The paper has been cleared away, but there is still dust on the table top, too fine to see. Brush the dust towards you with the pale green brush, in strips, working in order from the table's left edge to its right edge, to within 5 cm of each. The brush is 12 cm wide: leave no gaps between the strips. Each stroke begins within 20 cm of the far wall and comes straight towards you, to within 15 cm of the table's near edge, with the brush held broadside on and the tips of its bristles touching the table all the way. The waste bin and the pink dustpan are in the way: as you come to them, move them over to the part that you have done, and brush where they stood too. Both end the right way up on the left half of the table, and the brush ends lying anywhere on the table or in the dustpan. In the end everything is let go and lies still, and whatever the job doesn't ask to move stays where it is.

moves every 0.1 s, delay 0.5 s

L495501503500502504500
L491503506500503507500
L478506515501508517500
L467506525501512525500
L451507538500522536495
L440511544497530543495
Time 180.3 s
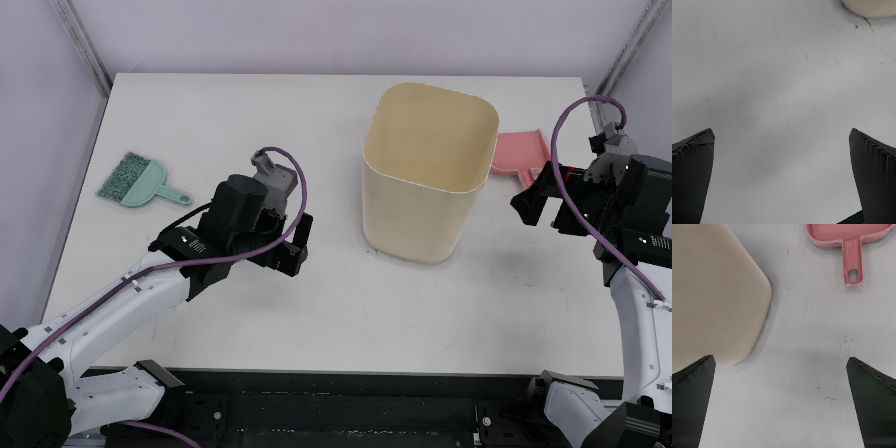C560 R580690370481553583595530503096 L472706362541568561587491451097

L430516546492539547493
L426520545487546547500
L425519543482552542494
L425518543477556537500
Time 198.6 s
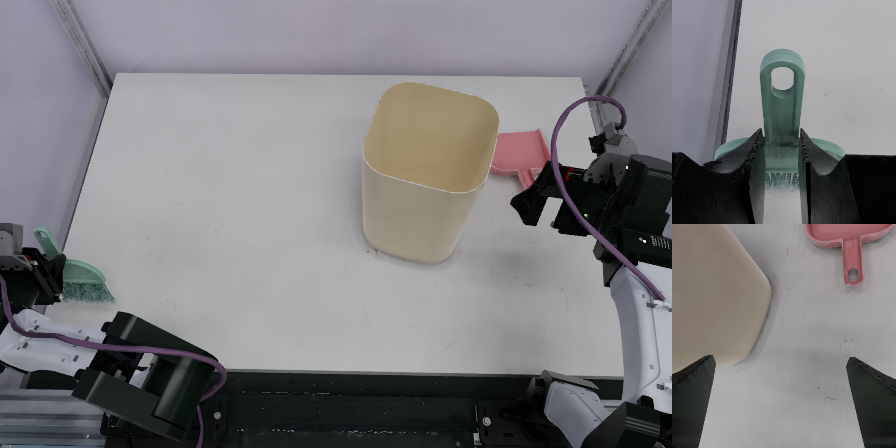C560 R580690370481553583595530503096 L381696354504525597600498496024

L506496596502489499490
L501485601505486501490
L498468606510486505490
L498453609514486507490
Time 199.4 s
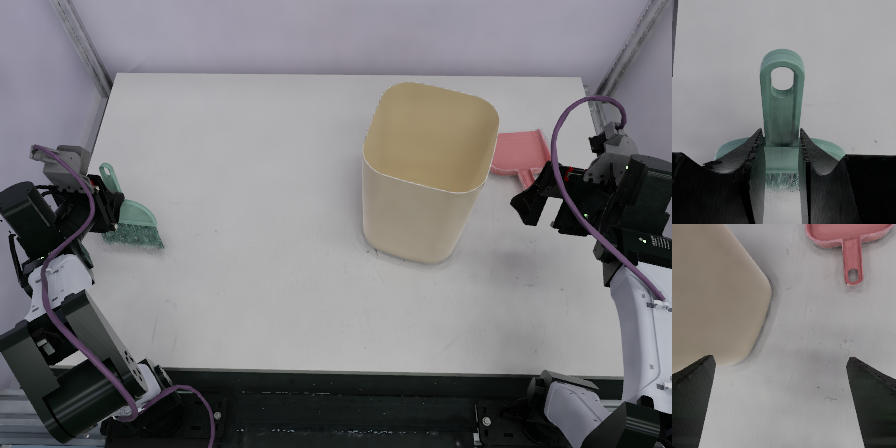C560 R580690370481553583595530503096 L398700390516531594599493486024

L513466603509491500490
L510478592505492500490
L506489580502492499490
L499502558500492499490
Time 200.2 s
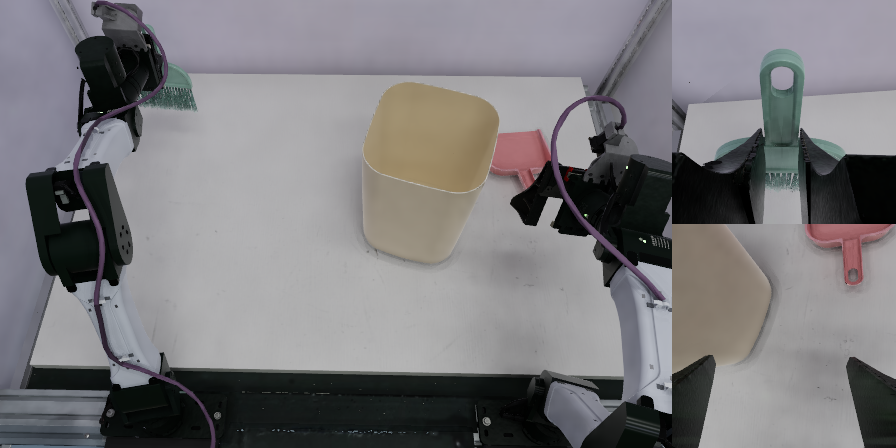C560 R580690370481553583595530503096 L411683455510514598599501490024

L498520498502496500490
L498524489500496500490
L498521483500496500490
L498506473502496500490
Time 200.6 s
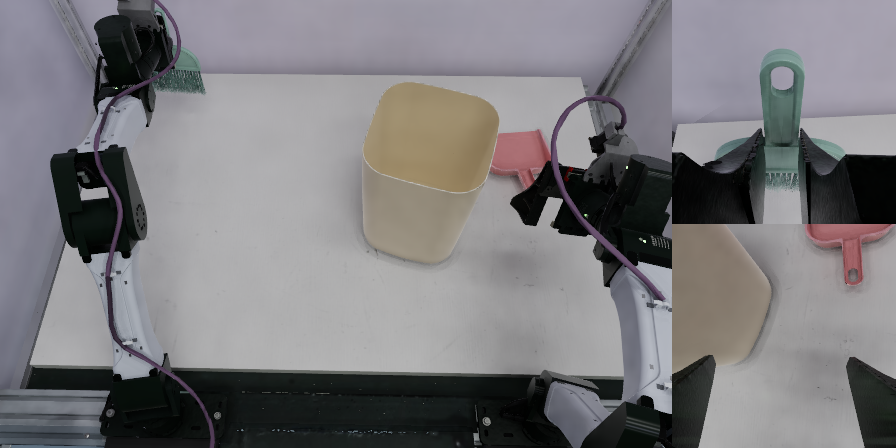C560 R580690370481553583595530503096 L412688468508517598600500492024

L497485465506496501490
L496473452507497502490
L495475445506497502490
L493480437506498502490
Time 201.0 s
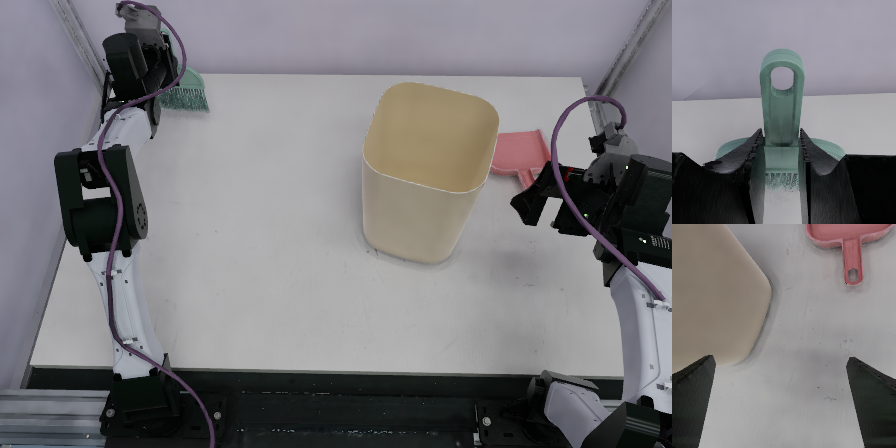C560 R580690370481553583595530503096 L412700465507523597600499493024

L493485433505498502490
L494492429503499502490
L495499428501499502490
L497506426499499501490
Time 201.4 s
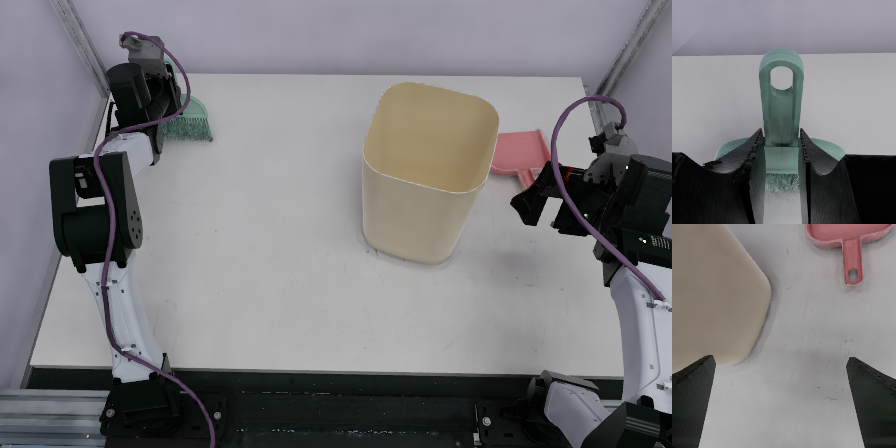C560 R580690370481553583595530503096 L412707451507526596600497494024

L498514424496500501490
L499522421493500500490
L500529418489500499490
L502534414487501497490
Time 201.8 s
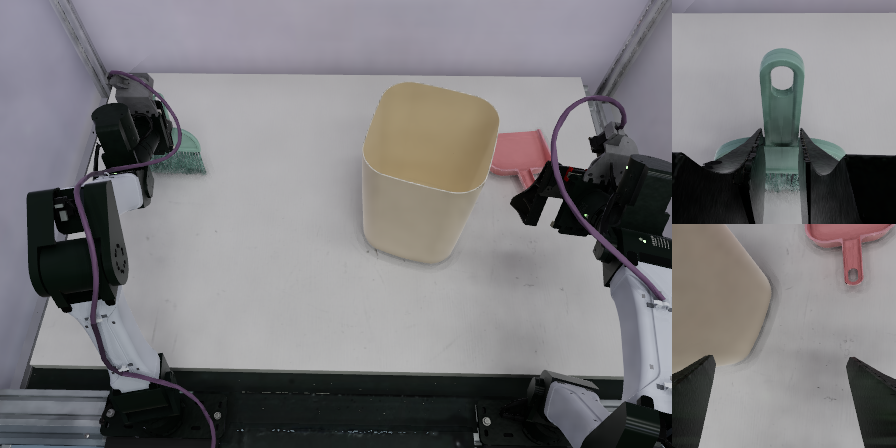C560 R580690370481553583595530503096 L411707428506527596600497495024

L505539410484502496490
L509543409482503494490
L513546409480504492490
L517546414480504490490
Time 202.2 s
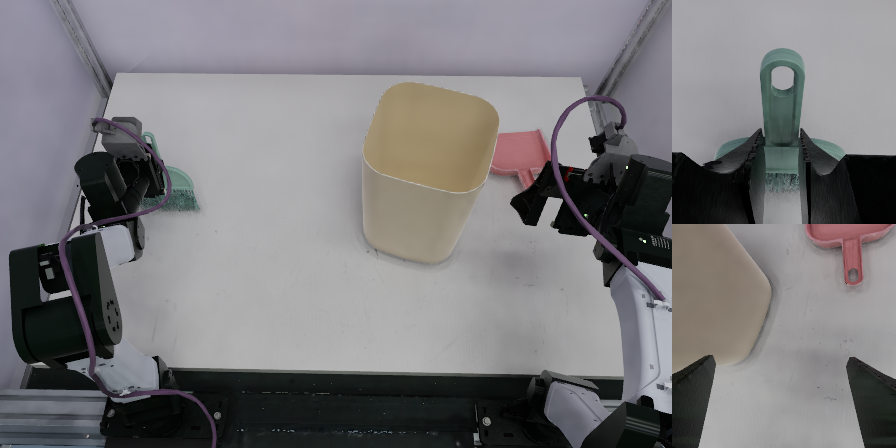C560 R580690370481553583595530503096 L410706405506525597600497495024

L519547418480505488490
L518543429483503488490
L516540437485502487490
L513525456489502490490
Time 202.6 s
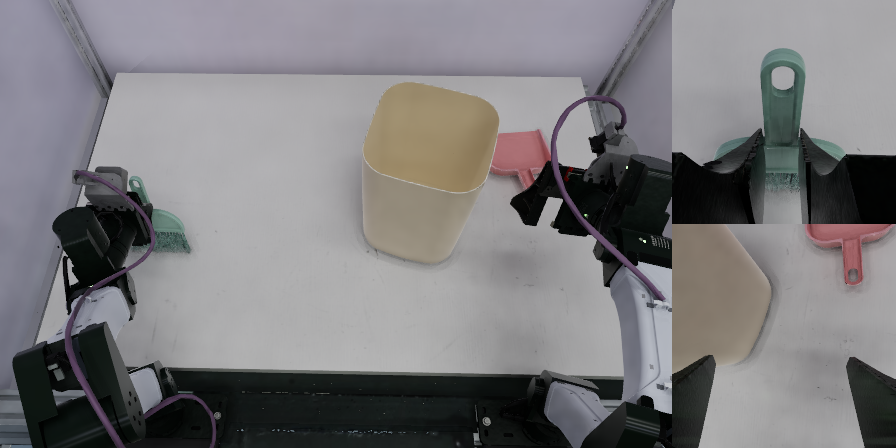C560 R580690370481553583595530503096 L409706381506525597600497495025

L509512470492502493490
L506485484496503498490
L499458492500501503490
L498459496501501503490
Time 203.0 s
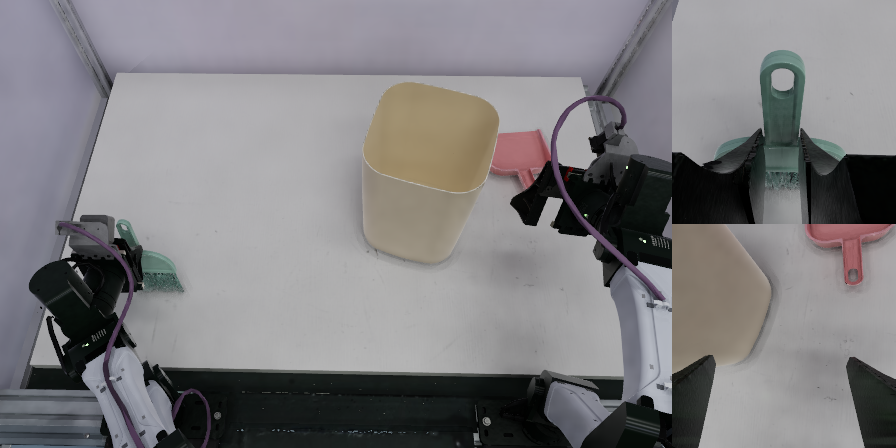C560 R580690370481553583595530503096 L407706361504525597600497497025

L499468500502501504490
L502491500
L502502499497501499490
hold
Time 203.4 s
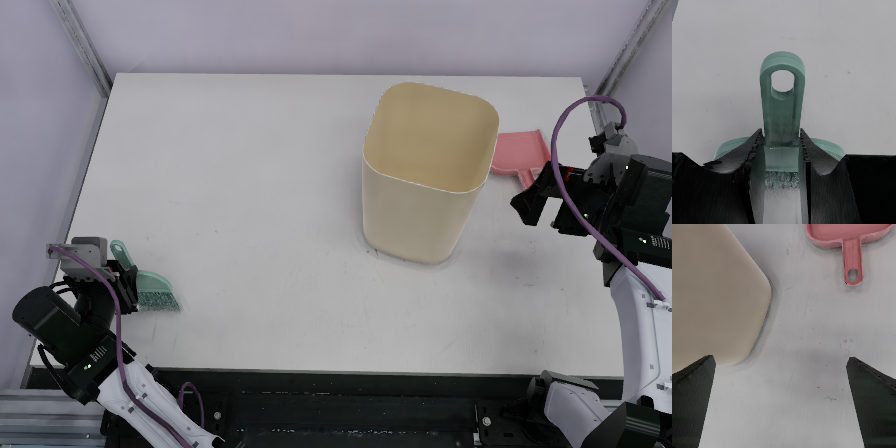C560 R580690370481553583595530503096 L407705353503526596600495498024

hold
L500497500
L499495501
L499495501
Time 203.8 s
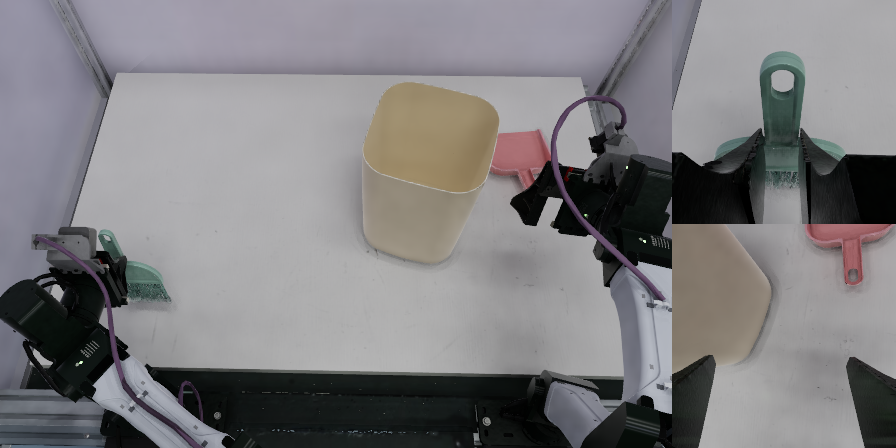C560 R580690370481553583595530503096 L406696352503523597600499498024

L499497501
hold
hold
hold
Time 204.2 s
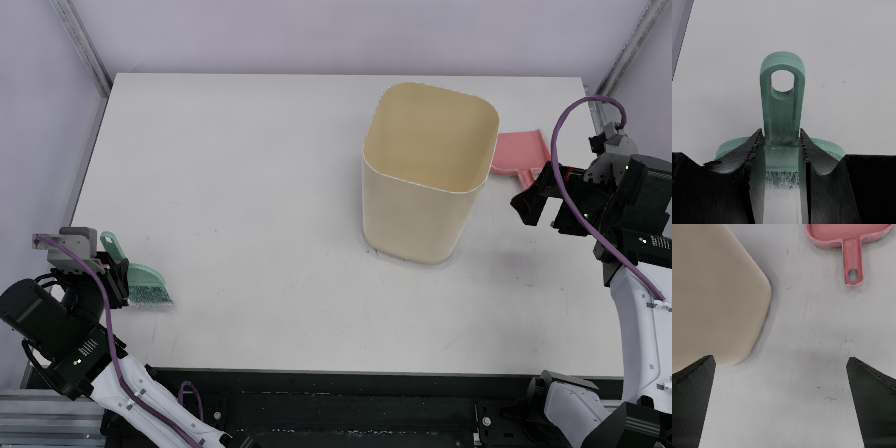C560 R580690370481553583595530503096 L406697352503526597600497497024

L502495515
L505491531499499500490
L511490558
L508488576501494500490
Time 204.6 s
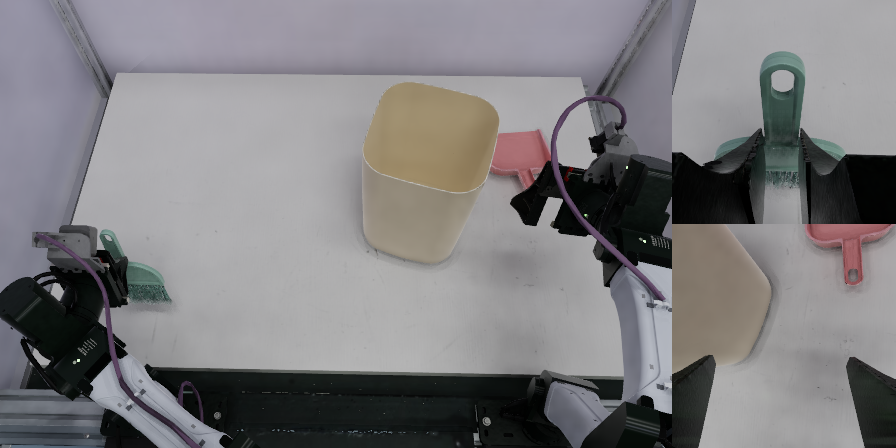C560 R580690370481553583595530503096 L407696352504525597600498497024

L504487593504489501490
L500481603508485502490
L498466608514484503490
L501455609519486502490
